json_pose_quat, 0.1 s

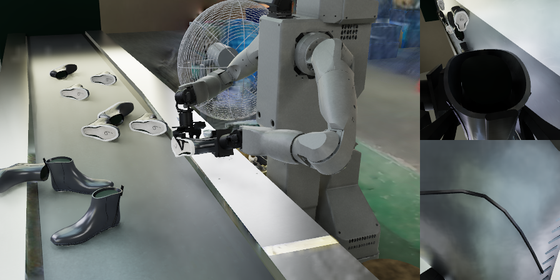R 408 -159 135, 3 31 -95, 94 32 13, 58. L 333 -63 169, 23 -88 -41, 2 43 -90, 59. Camera 961 1642 854, -32 -88 -34, -94 34 0
{"right": {"position": [0.408, -0.159, 0.135], "rotation": [0.078, -0.568, -0.808, -0.136], "gripper": 0.058}, "left": {"position": [0.333, -0.063, 0.169], "rotation": [0.104, -0.051, 0.838, -0.532], "gripper": 0.059}}

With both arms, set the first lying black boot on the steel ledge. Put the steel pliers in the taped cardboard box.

{"right": {"position": [0.407, -0.157, 0.135], "rotation": [0.078, -0.566, -0.809, -0.136], "gripper": 0.018}, "left": {"position": [0.329, -0.063, 0.167], "rotation": [0.101, -0.053, 0.839, -0.532], "gripper": 0.085}}
